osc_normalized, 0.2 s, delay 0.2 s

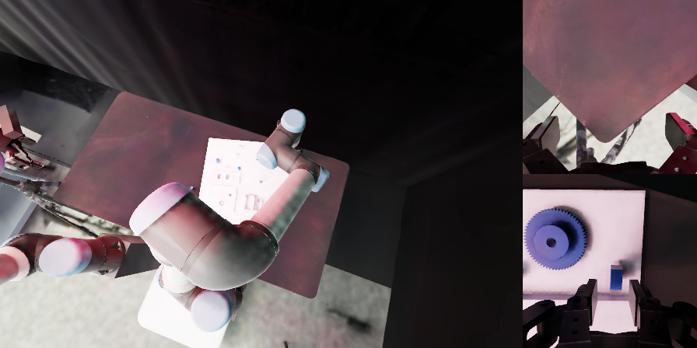R 599 -322 70, -1 0 -100, 21 -98 0, 27. L 271 440 298, 0 0 -100, -67 -75 0, 85. Camera 216 -334 976, 29 9 -95, 30 -96 0

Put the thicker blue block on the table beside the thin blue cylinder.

[-0.007, 0.010, -0.057, 0.002, 0.001, -0.023, 0.36, 0.000, 0.000, 0.000, 0.000, 0.000, 0.000, -1.00]
